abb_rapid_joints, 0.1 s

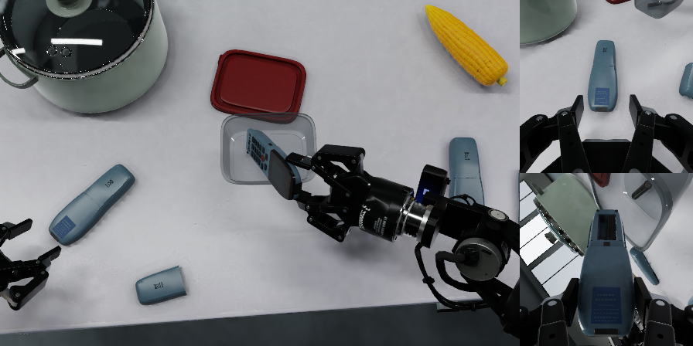R joints 29 -25 26 74 -6 25 -3, 386 -24 122, 40 87 -27, -64 6 -76, 52. L joints -52 61 37 -82 101 39 -12, 299 338 65, 58 -49 -65, -65 -76 0, 59. Camera 147 11 877, 30 1 -95, 2 -100 -1
T_ROB_R: MoveAbsJ [29.1,-24.5,26.1,73.8,-6.4,25.1,-3.2], vmax, fine, tool0;
T_ROB_R: g_MoveTo 52.5;
T_ROB_L: MoveAbsJ [-52.2,60.8,37.1,-81.6,100.8,39.0,-12.5], vmax, fine, tool0;
T_ROB_L: g_MoveTo 59.1;

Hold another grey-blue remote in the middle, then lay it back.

T_ROB_R: MoveAbsJ [27.3,-22.6,27.4,72.3,1.2,25.3,-4.6], vmax, fine, tool0;
T_ROB_R: g_MoveTo 12.5;
T_ROB_L: MoveAbsJ [-50.6,61.1,36.3,-79.9,100.3,39.9,-14.2], vmax, fine, tool0;
T_ROB_L: g_MoveTo 59.7;
